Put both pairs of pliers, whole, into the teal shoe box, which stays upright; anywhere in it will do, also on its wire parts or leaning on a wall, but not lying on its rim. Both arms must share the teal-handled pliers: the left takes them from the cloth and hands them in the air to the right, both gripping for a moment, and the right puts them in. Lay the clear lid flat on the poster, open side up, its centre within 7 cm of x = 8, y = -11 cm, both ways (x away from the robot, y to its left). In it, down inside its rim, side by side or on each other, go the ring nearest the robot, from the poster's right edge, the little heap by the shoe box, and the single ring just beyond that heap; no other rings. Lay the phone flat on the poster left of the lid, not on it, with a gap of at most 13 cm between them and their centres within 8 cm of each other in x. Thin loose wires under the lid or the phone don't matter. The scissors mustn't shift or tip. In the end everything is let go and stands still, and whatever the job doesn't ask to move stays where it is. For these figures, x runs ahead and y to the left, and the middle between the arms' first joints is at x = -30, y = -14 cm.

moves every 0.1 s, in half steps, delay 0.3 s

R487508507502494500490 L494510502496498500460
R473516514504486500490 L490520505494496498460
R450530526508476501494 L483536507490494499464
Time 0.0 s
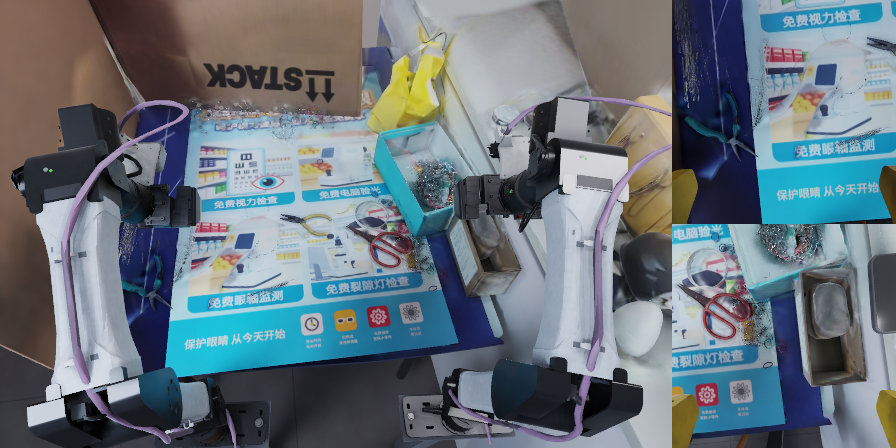C556 R572642347497587549600501506094 L430641343495588547600502506095

R437532533514470501500 L475548510486492499484
R427532540518464503500 L469552513484490499491
R426528546522462504500 L469552515486490499500
R426528550525460506500 L469550513486490499500
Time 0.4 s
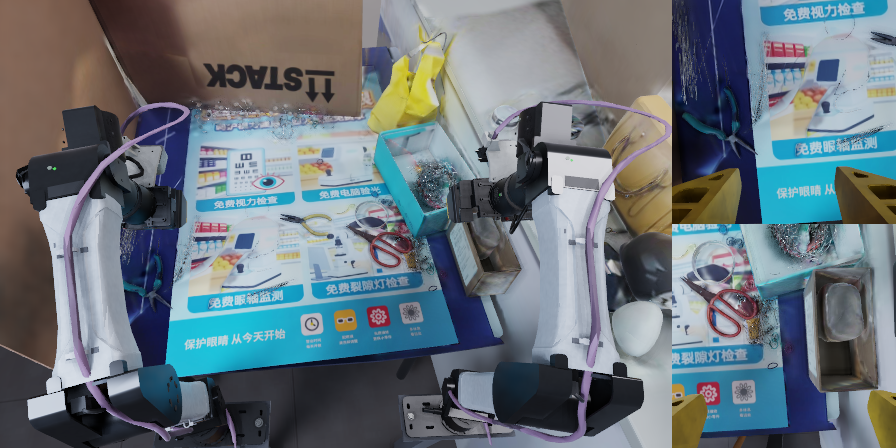C556 R566648349493588547599501514085 L429645344495590542600501508041

R424528550525460506500 L469550513486490499500
R422526551525460508500 L469548513486490497500
R420526551525458508500 L469550513486490497500
R422530551523458510500 L469552511486490497500
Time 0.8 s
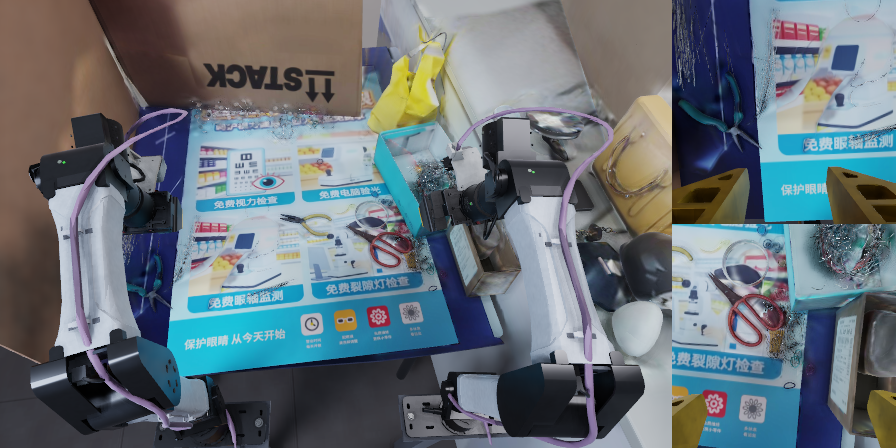C556 R556656354483585549595502531085 L424654346495594534599502512040

R422536551521458510500 L471552508484490497500
R420542551519458510500 L471552508484488497500
R418542549519456510500 L471552508484488497500
R418540547521456512500 L471554508484488497500
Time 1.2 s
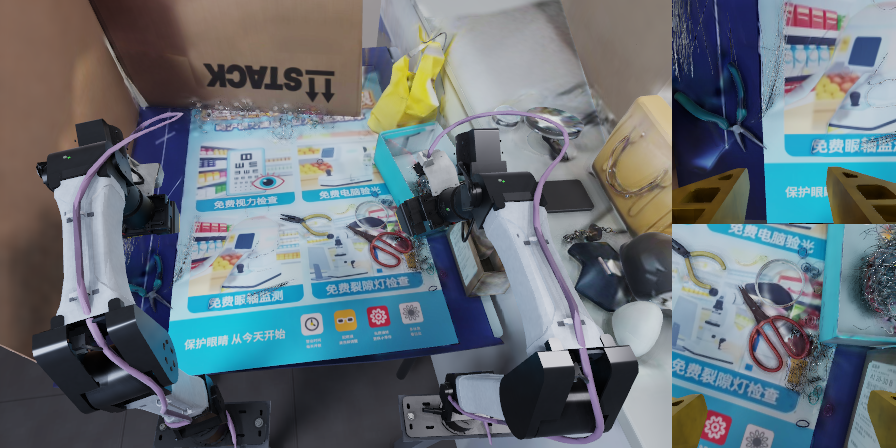C556 R545662359471581551588502548085 L420662348495596526599501515040

R419540545521456514500 L470554506484488495500
R419542543519456514500 L470554506484488495500
R419542543519456514500 L470554504482488495500
R417544541519454514500 L470554504482488495500
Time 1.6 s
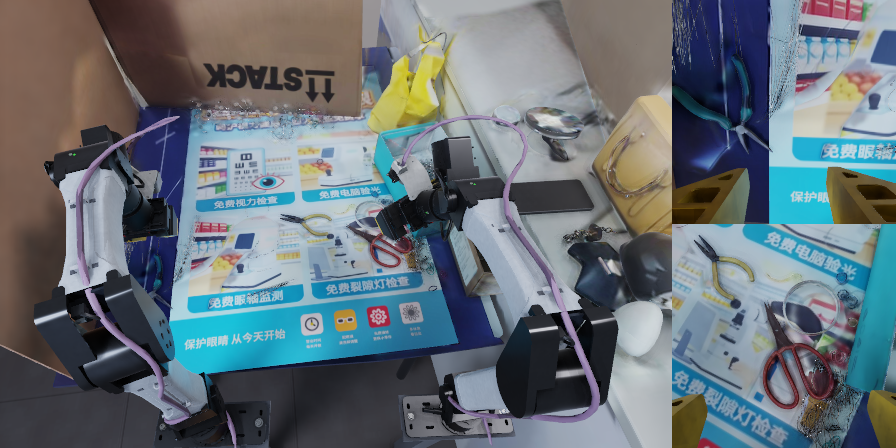C556 R535672365458577548577502563085 L416670350495598518598501520040

R419546537517454517500 L470552504482488495500
R419546535517454517500 L470548506484486495500
R420548533515454517500 L471544508486486495500
R420548529516454519500 L469540511486486497500
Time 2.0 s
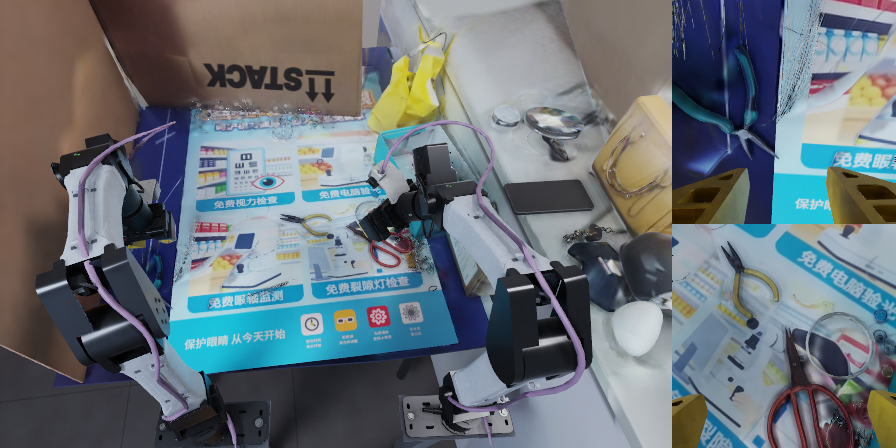C556 R525681371446572543564502577085 L412680351497600508597501524040

R422544528516456519500 L469538513486488497500
R440518525515466517500 L477526508490490497500
R444506525515468517500 L478524504490490497500
R448500524515470517500 L482520501490490497500
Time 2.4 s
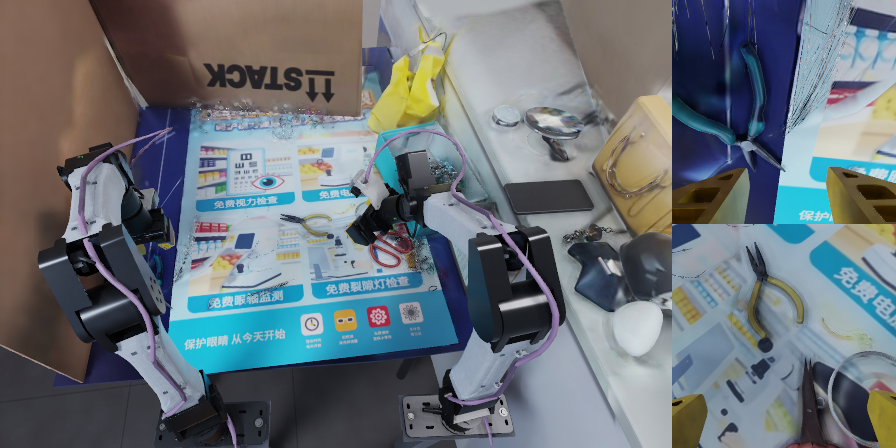C556 R516693375435569532548505587085 L408689353499600500596501529040

R448508522513470515500 L480520504490492497500
R457508512509476511500 L486516499490492497500
R462506507507478511500 L488514495490494497500
R464500507507480511500 L490510495492494497500
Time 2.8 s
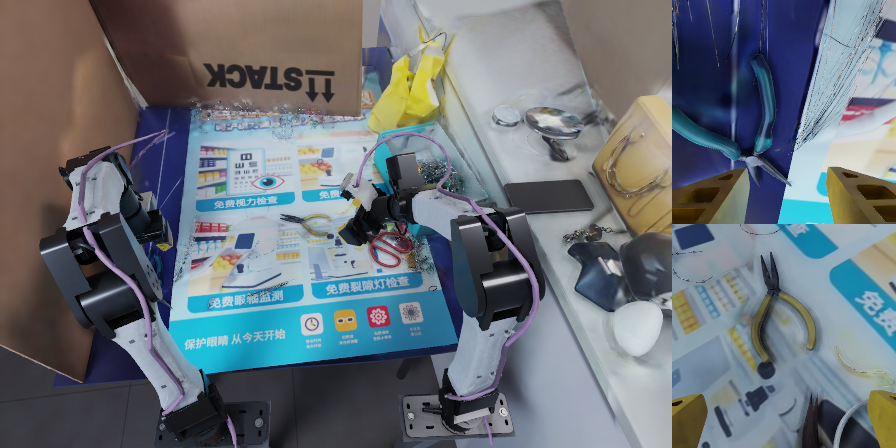C556 R510697379428564528538503592085 L405694354501600497595500531040

R465502511507482511500 L490510495492494497500
R466506507505482510500 L491510493490494497500
R468506505505482510500 L491510493490494497500
R470504504505484510500 L491508493490494497500
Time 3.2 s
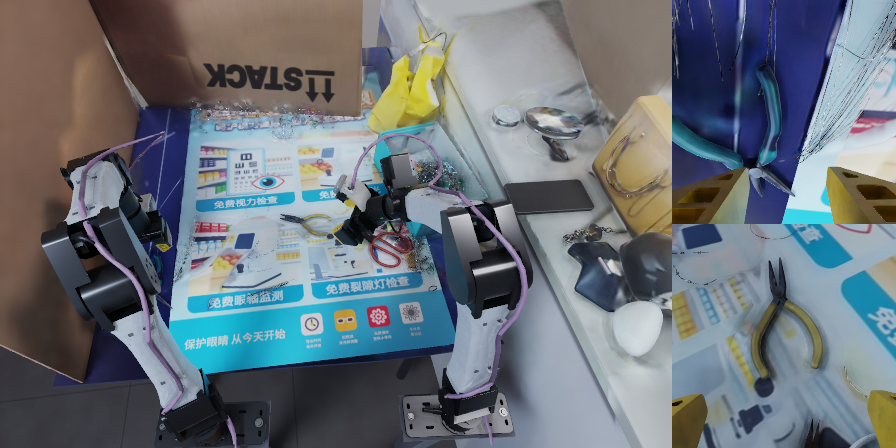C556 R507699380425562524532502595085 L403696355501600495595500532040

R470504504503484510500 L493508491490492497500
R472502502503486510500 L493506491490494497500
R476498502503488508500 L497502488492494497500
R480496498503490508500 L499500488492496497500
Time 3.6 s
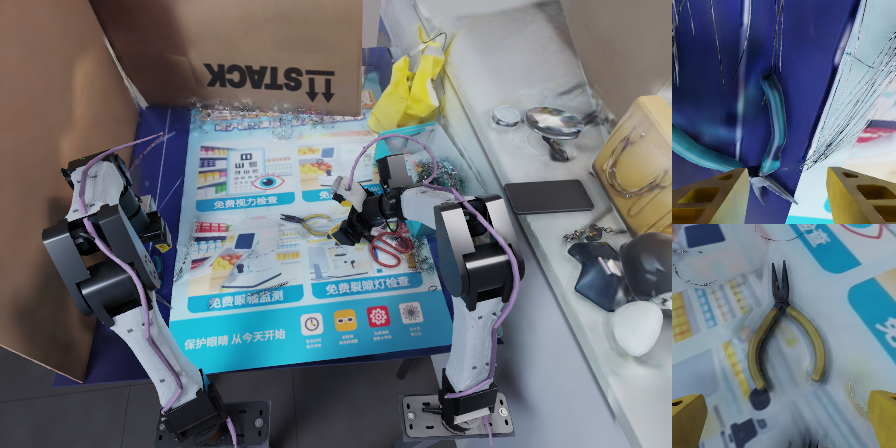C556 R505702381423560521528502596085 L402698356502600493594501533040

R482494497502490506500 L499496486492496497500
R484494497502492506500 L499496486492496497500
R484494497500492506500 L499496486492496497500
R484494497500492506500 L499498486492496497500
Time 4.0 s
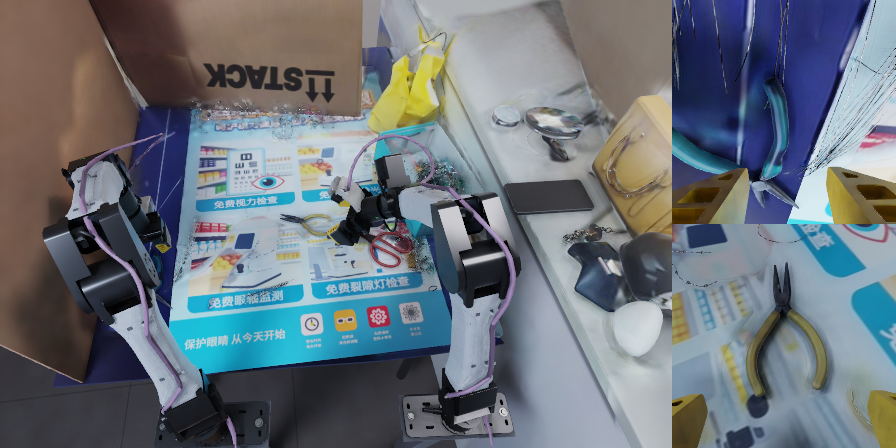C556 R505702381422560520526501596085 L402699356502600492594501534040

R484494497500492506500 L499498486494496497500
R484494497500492506500 L501500488494496497500
R484494497500492506500 L501500490494496497500
R484496497500492506500 L503500490494498497500
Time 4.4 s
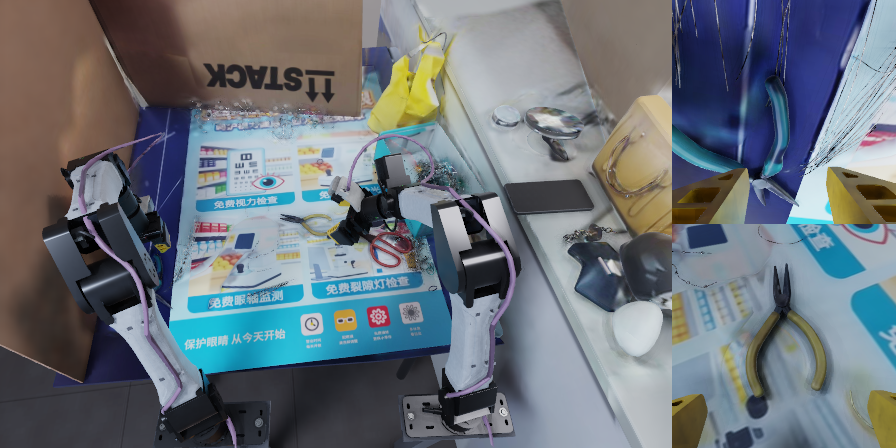C556 R505702381422560520526501597085 L401699356502600492594501534040

R486498495498494506500 L503500492494498498500
R492502495498496504500 L501498492
R494502497 L501498492
R496502496 L501498492
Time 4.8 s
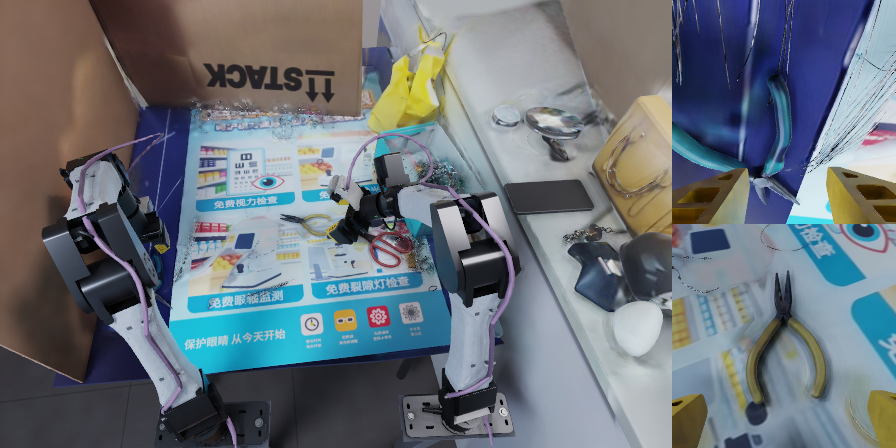C556 R503701382421558519524501597085 L401699355503600491594501535040

R496502496 L503498492
R496502496 L503498492
R496502498 L502500494
R496502498 L502500496
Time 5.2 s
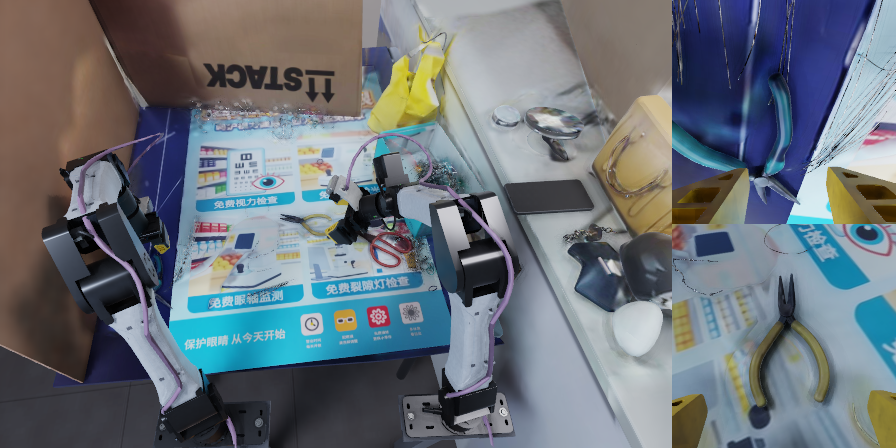C556 R503701381421558519524501597085 L401699355502600491594501535040

R496502498 L502500496
R498502498 L502500496
R498502498 L502500496
L502500496
L502498496
L502500496
L502500496
hold
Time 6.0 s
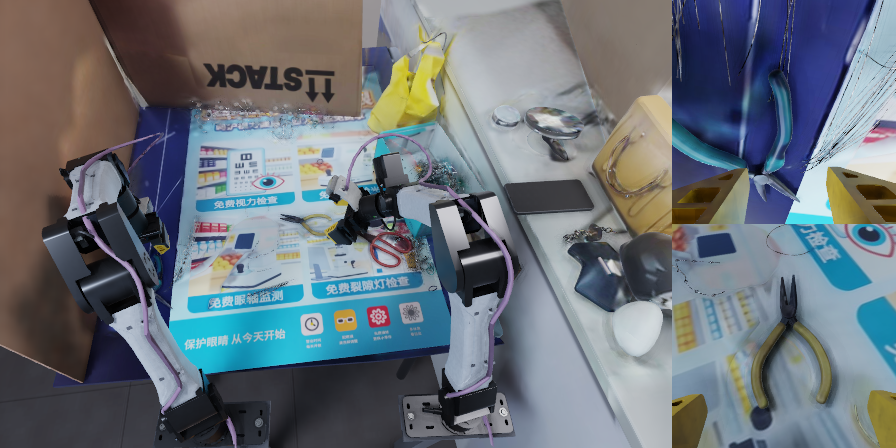C556 R503701381420557518523501597085 L401699355503599490594501535040

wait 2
R488510503 L500514496
R477520508 L500530496500502498500
R467530511 L500546496
R467530515 L500556494
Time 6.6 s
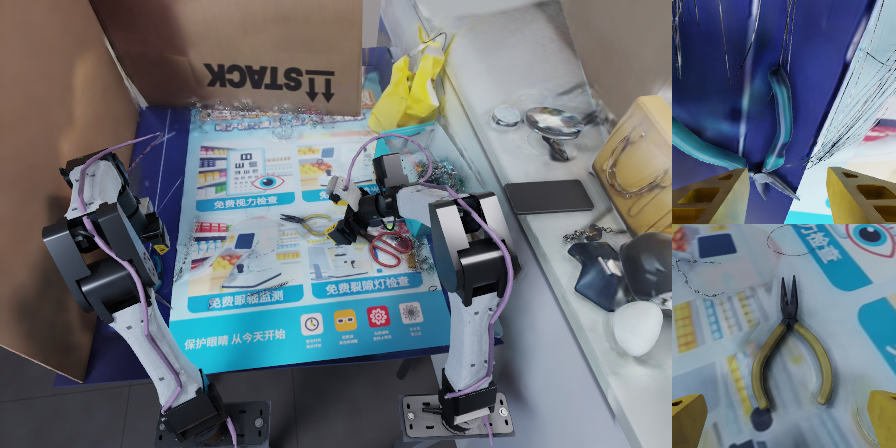C556 R502701381420557518523501597085 L401699354503599490593501535040

R473522518502506500500 L498554498500504500500
R480514522502508498500 L496544502
R490512523502510498500 L494536504504504502500
R496514522502510498500 L496530502
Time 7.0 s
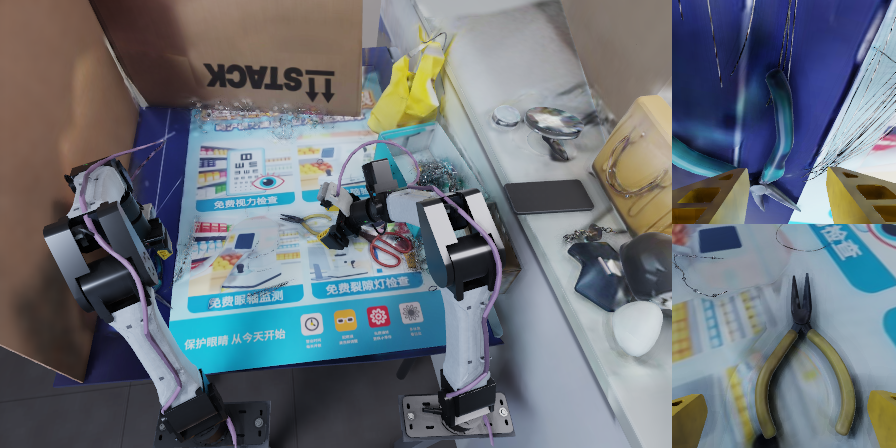C556 R496707381419557515519503598085 L402705353504599488593501536040

R499518518502508496500 L498530500
R501518516502508496500 L498530498
R501520514502508496500 L498530498
R501516514502508496500 L498530498
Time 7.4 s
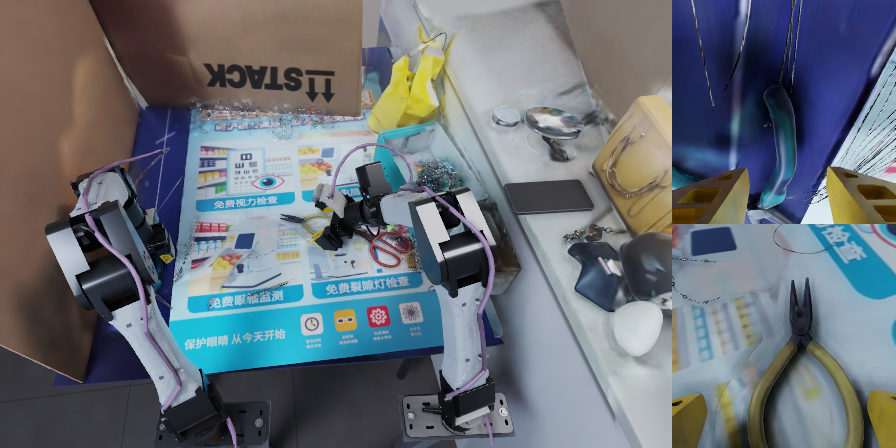C556 R494709382419556516520502598085 L402708354503599489594501535040

R503512512502508496500 L498522498
R505510510500506496500 L500516496
R507508509500506496500 L500512496
R507508507500506496500 L500512494
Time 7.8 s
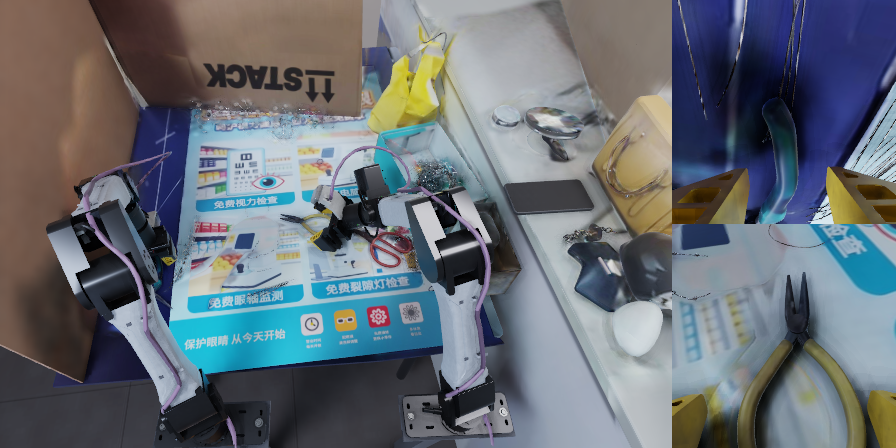C556 R493711383419556516521502598085 L401711354503599489594501535040

R507506507500506496500 L500510494
R507504507500506496500 L502510494
R507504507500506496500 L502510494
R507504507500506496500 L502510494
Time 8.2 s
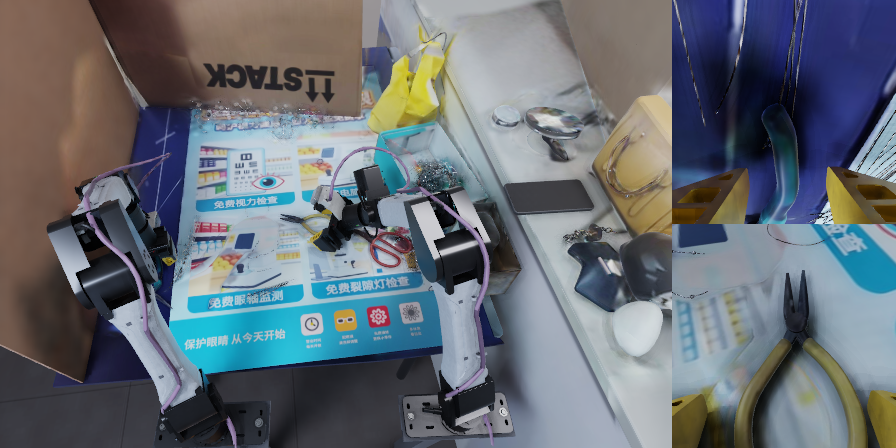C556 R493712383419556516521501598085 L401712354503599490594501535040

R507504507500506496500 L502510494
R507504507500506496500 L502510496
R507504507500506496500 L500506496
R507504507500506496500 L498504498
R504504506500506496500 L500504498
R504504504 L500504498
R504502502 L500504498
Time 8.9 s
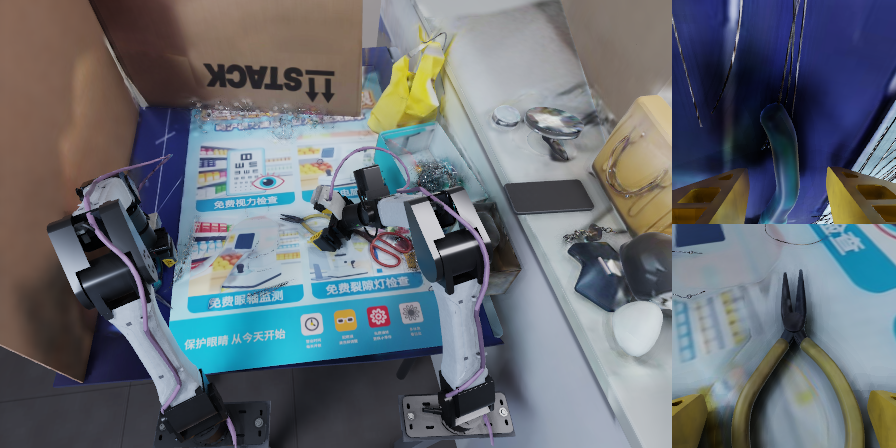C556 R494712383419556517522501598085 L401712354503599489594501535040

R504504500 L500504498
R504502500 L500504498
R504502498 L500504498
R504502498
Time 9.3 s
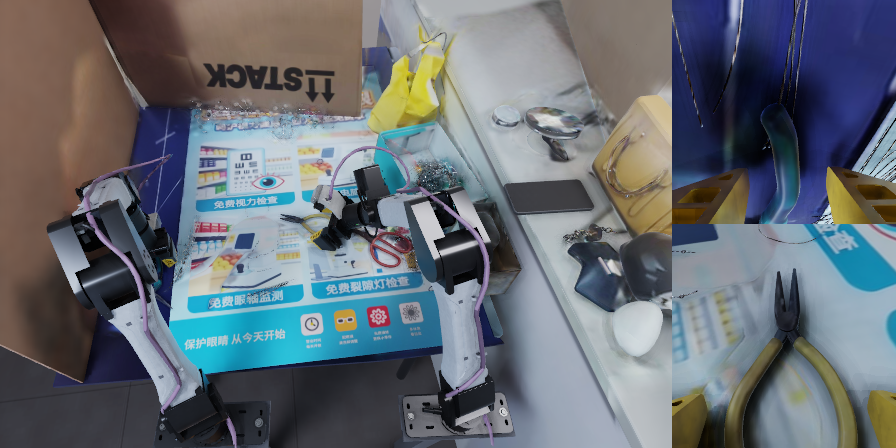C556 R494712384420557519523500597085 L401712354503599489594501535040

R504504498
R504502498
R504502498
R504502498
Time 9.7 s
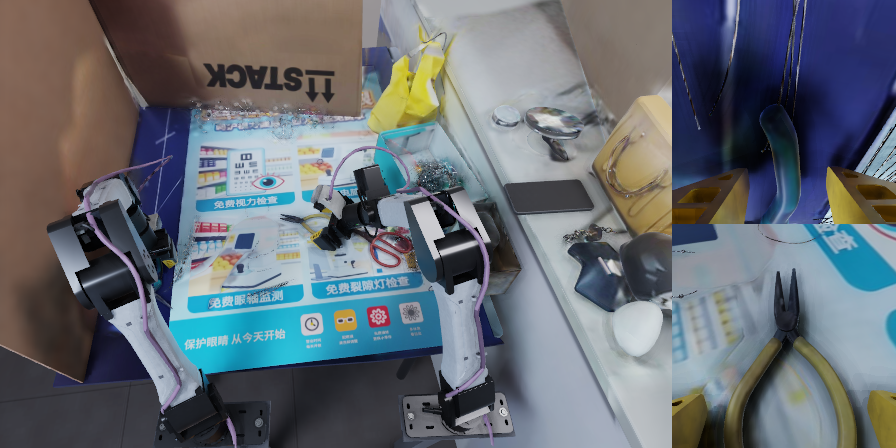C556 R494712384420557519523500597085 L401713353503599489594501534040

R504502498498502498460 L500498500500500500460
R502500498498502498460 L500496500500500500460
R502500496496500498460 L500496500500500500482
R502500496498500498460 L500496500500500500488
R502500496498500498460 L500496500500500500488
R502500496498500498460 L500496500500500498488
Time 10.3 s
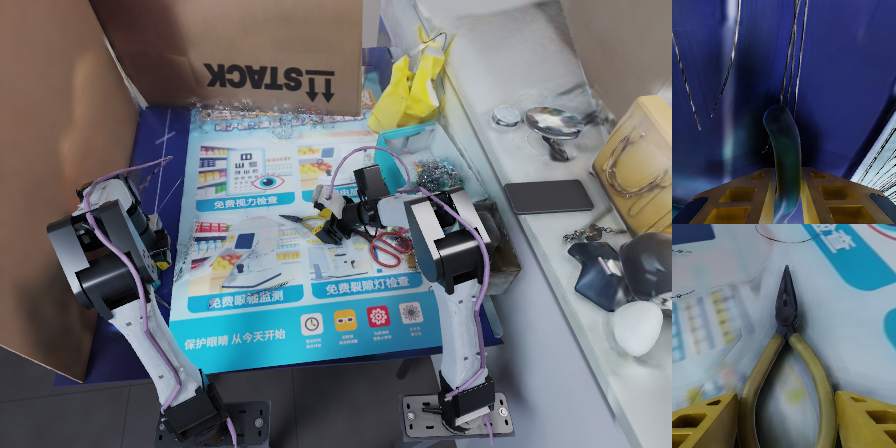C556 R494712384420557519523500597050 L401713353503599489594501534013

R504482496 L504472502
R506464498 L508448501
R512434497 L528410504
R518404499 L547380508
R526380504502502502490 L565380511
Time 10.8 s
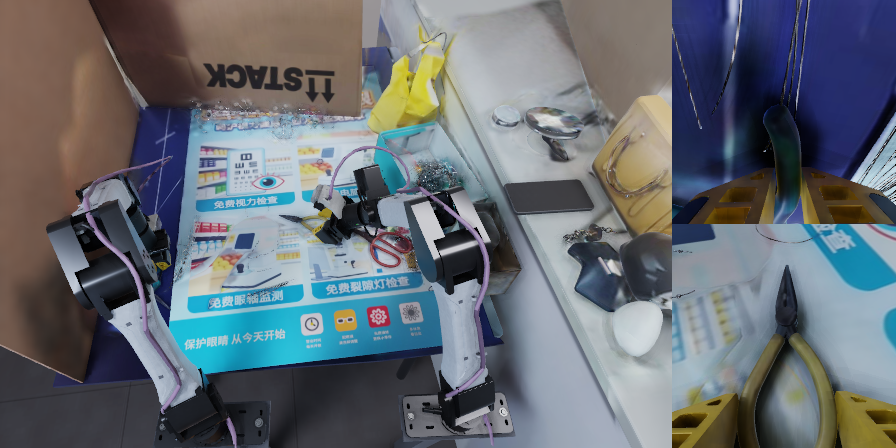C556 R494712384420557519523501597050 L401712353504599488594501534013

R531364511508502505490 L579388510
R529390514510502505490 L562418503
R539406511508504505490 L558436499
R541422507504504504490 L552446502502494500490
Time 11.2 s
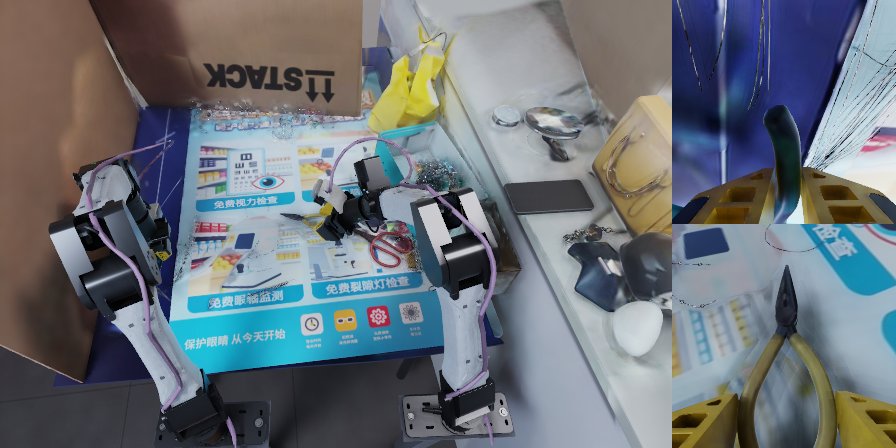C556 R496702383422560517525504597050 L407700355503599488595501532013

R543422507506502503490 L551444506504494502490
R531424510510500505490 L541446509508496501490
R525422510513500507490 L537446509508496501490
R521428506513498507490 L531448508508496501490
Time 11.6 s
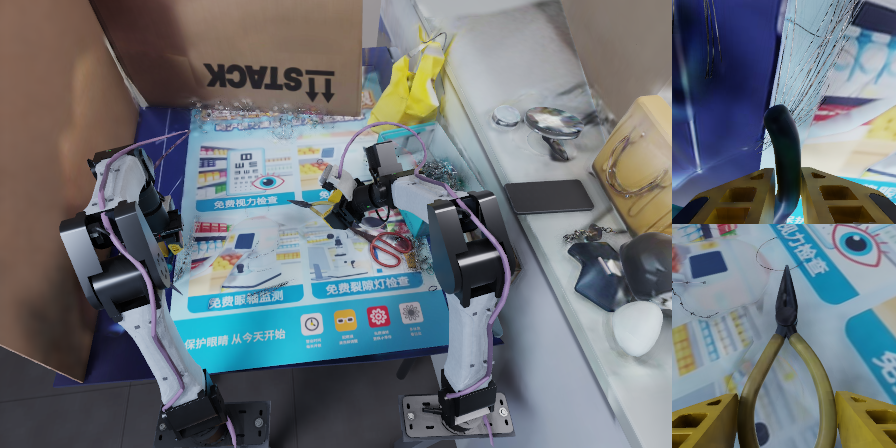C556 R502696384423561519529506596050 L415697355503599485595502532013

R520430504511498507490 L531448508508496501490
R521430506513498507490 L531450506508496501490
R519428507513498507490 L529450506508496501490
R515430507513498509490 L526452504508496501490
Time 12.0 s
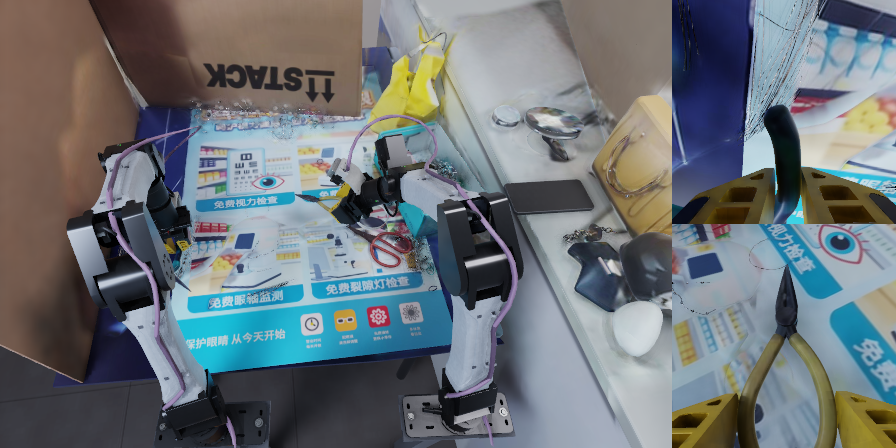C556 R505692385424562521531506595050 L418695356503599485595502533013

R513430507515498509490 L527452506508498501490
R515432507515498509490 L527452506508498501490
R512434505515496509490 L522452504508498501490
R508438505513496509490 L518456503510496499490
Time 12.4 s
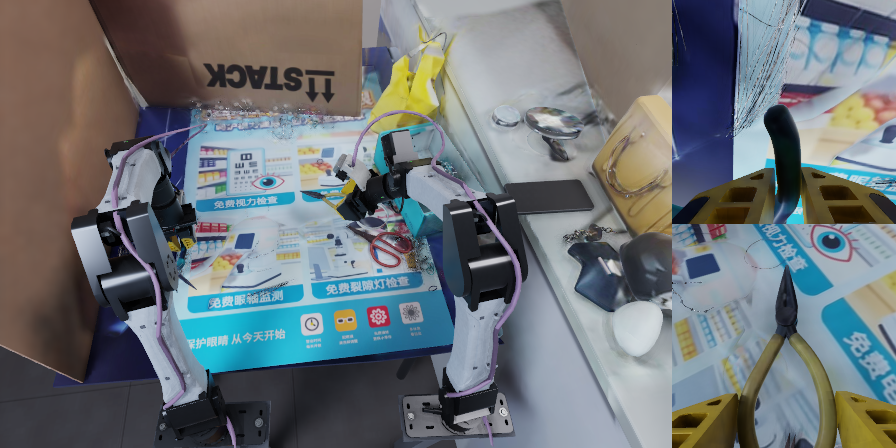C556 R508690386425562522533506594050 L421694357503599485594502533013

R502440504513496509490 L514458501508496499490
R500442504513494509490 L512460501508498499490
R498444502515494509490 L512460501508498499490
R498444504515494509490 L512462503508498501490
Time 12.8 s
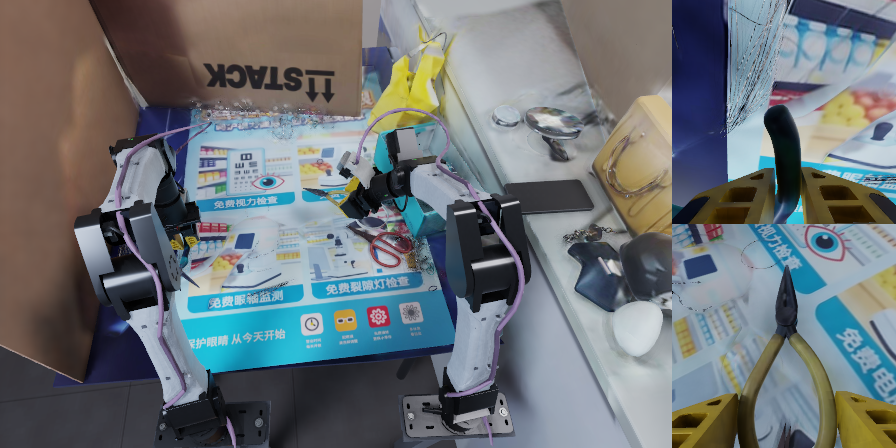C556 R510688386425562523534506594050 L422693357503599485594502533013

R500446504515494509490 L512462503508498501490
R500444504515494509490 L512462503508498501490
R498444504515494509490 L512462503508498501490
R498444504513496509490 L512462503508498499490
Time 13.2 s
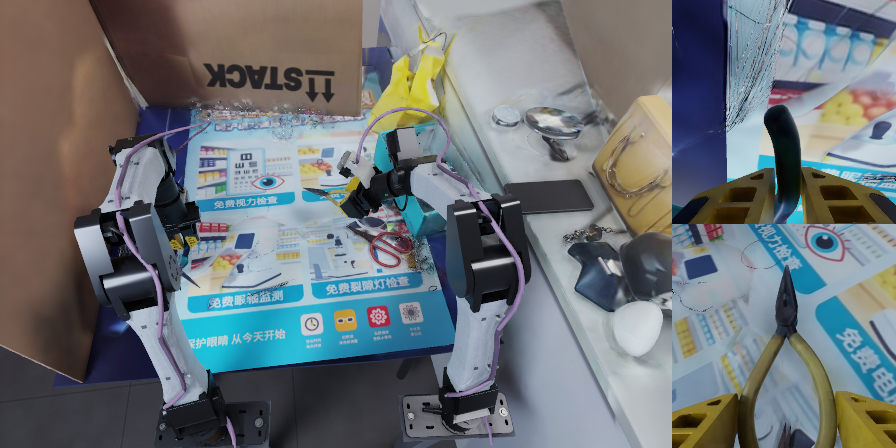C556 R510688386425562523534506594050 L422693357503599485594502533013

R498444504513496509490 L510464501508498499490
R498444504515496509490 L508470501506498500490
R500444504513496509490 L506474502
R500444504515496509490 L506476502
R498444504515496509490 L506476502
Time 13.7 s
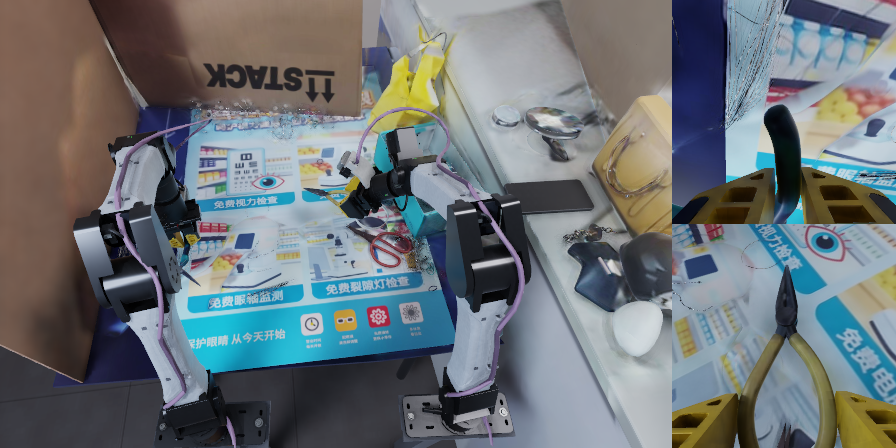C556 R510688386425562523534506594050 L423691357503599487594502534013

R498444504515496509490 L506478502
R498446504513496509490 L506478502
R500446504513496509490 L506478502
R500446504513496509490 L506478502
R498446504513496509490 L506478502
R498446504515496509490 L506478502
R498446504513496509490 L506482502
R498446504513496509490 L504490502
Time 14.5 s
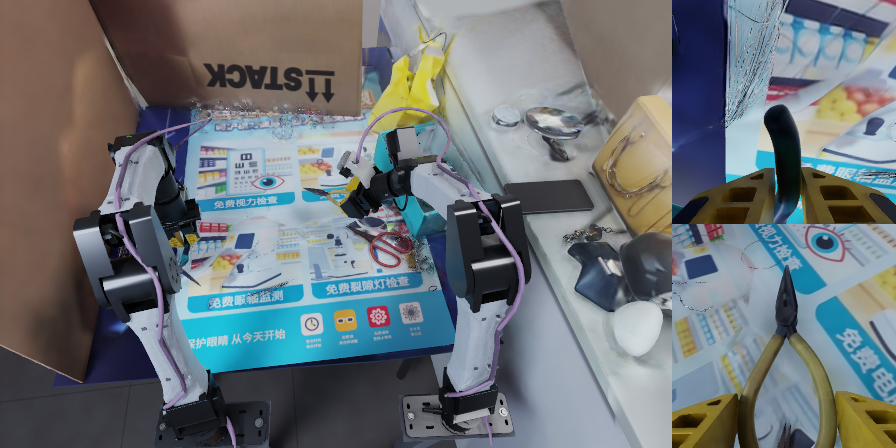C556 R510688386425562523534506594050 L423690357503599487594502534013

R500446504513496509490 L504498500
R498446504513496509490
R500500500500500500490 L500500500
hold
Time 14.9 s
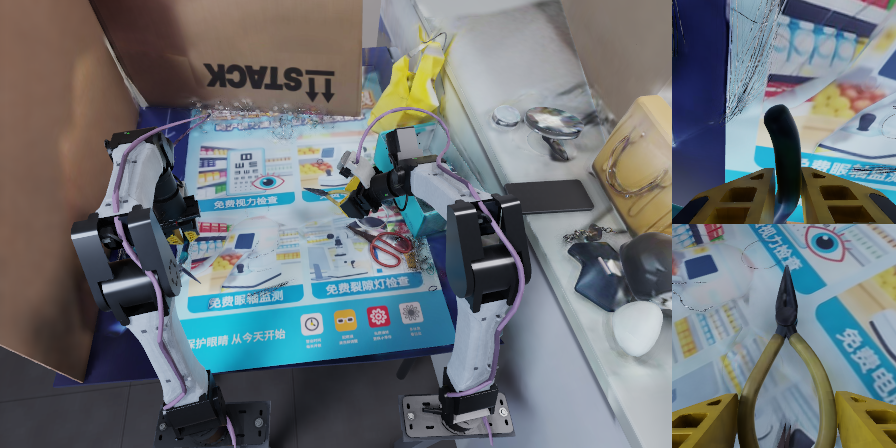C556 R510688386425562523534506594050 L424688357502599489594502534013

hold
R504496502
R502496502
R502496500
R500496500
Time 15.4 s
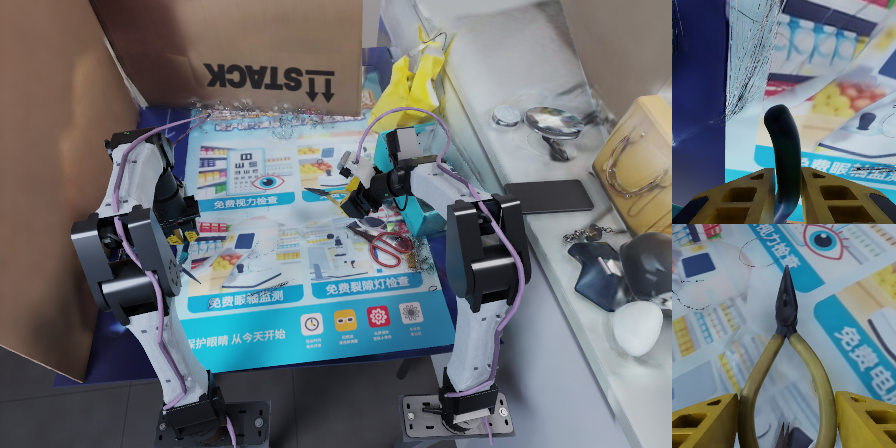C556 R510688386426563523534505594050 L424688357503599489594502535013

R500496500
R500496500
R500496500
R500496500
R498496498
R498496498
R498496498
R498496498
R498496498
R498496498
R498496498
R512490505500506502490 L508500503500496500490
R527484510500512502490 L518498505500494500490
R552476520502522500490 L533498509500490500490
R572466526502532500490 L545496510500486500490
R583456531506536500490 L551496512500482500490
R583444535508540497490 L551496512500478500490
R581440537510540497490 L549498512498476500490
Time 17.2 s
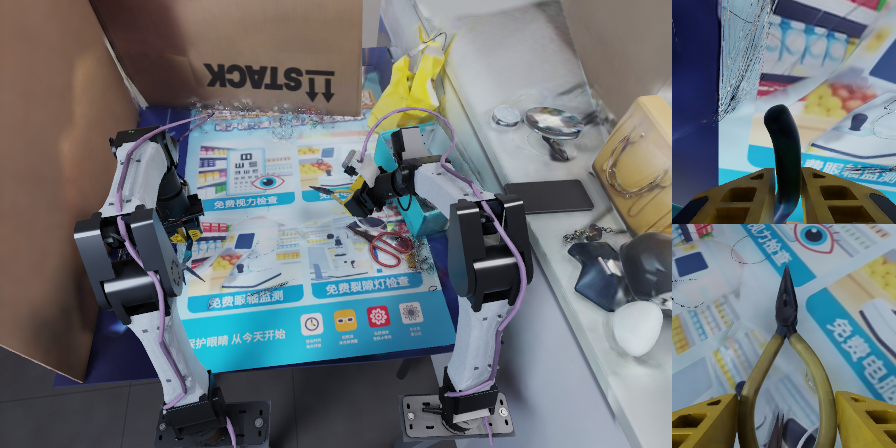C556 R515689388427563527541509591050 L427687358503599489593502536013

R581444537510540495490 L549498512498476500490
R585448537508540495490 L547500512498476500490
R587450537508542495490 L549506510496476500490
R587446539510542495490 L549510512496476498490
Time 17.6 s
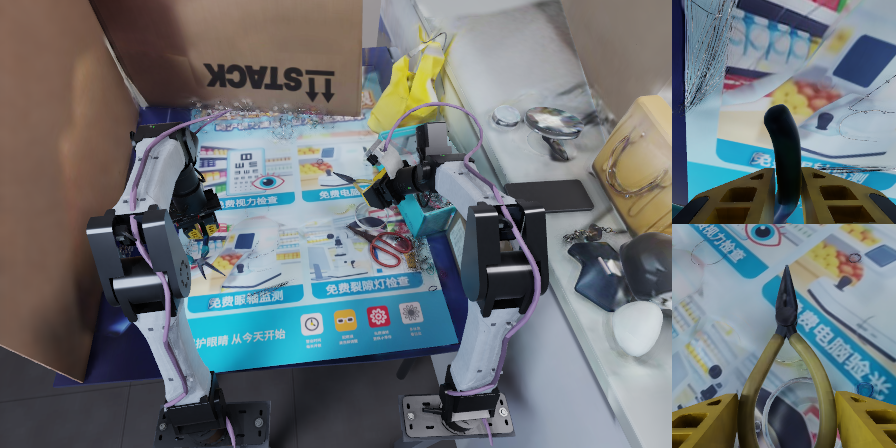C556 R527684392434563540556508582050 L435685361503600491590501544013

R588440541512542495490 L549512512494476498490
R588438547512542495490 L547516514494476498490
R589436553513544493490 L547520514492476499490
R591442557513544493490 L549526512490476499490
